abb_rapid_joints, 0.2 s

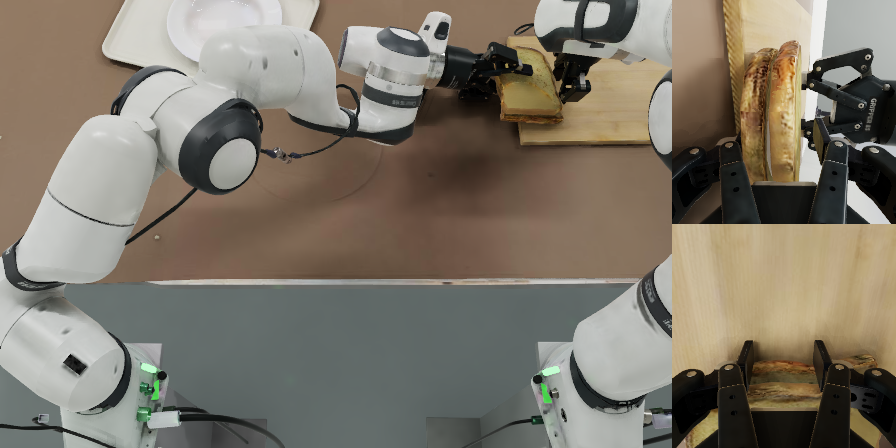R joints 17 8 -18 -132 10 139 81, 519 -395 20, -2 6 -100, -100 -2 2, 50. L joints -38 56 -21 -72 -95 148 39, 523 -317 44, 2 -96 -29, 2 -29 96, 55. Camera -211 16 1063, 40 1 -92, 0 -100 -1
T_ROB_R: MoveAbsJ [16.8,8.2,-17.9,-131.7,10.1,138.6,81.3], vmax, fine, tool0;
T_ROB_R: g_MoveTo 49.7;
T_ROB_L: MoveAbsJ [-38.5,56.0,-20.6,-72.1,-95.1,148.1,39.0], vmax, fine, tool0;
T_ROB_L: g_MoveTo 55.1;

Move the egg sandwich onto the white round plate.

T_ROB_R: MoveAbsJ [18.0,7.4,-17.6,-133.2,8.8,140.4,84.6], vmax, fine, tool0;
T_ROB_R: g_MoveTo 49.8;
T_ROB_L: MoveAbsJ [-37.2,54.8,-21.9,-74.5,-96.5,147.5,41.8], vmax, fine, tool0;
T_ROB_L: g_MoveTo 54.7;
